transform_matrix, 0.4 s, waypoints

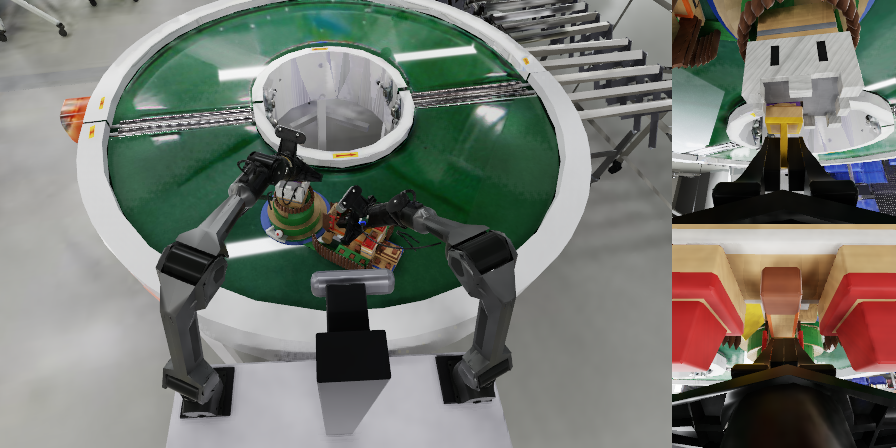R 403 -30 79, 37 59 -71, -85 53 0, 0. L 498 82 195, 64 -27 -72, 41 91 3, 5. Camera -181 28 920, 57 -4 -82, -5 -100 1
right matrix: -0.376 -0.849 0.371 0.403 -0.606 0.528 0.595 -0.030 -0.701 -0.001 -0.713 0.079; gripper: 0.000
left matrix: -0.647 0.410 0.642 0.498 0.314 0.911 -0.266 0.082 -0.694 0.030 -0.719 0.195; gripper: 0.005

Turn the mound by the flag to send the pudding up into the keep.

right matrix: -0.376 -0.845 0.379 0.414 -0.603 0.534 0.593 -0.014 -0.703 -0.006 -0.711 0.085
left matrix: -0.526 0.663 0.532 0.496 0.477 0.748 -0.461 0.077 -0.704 0.011 -0.710 0.200; gripper: 0.000
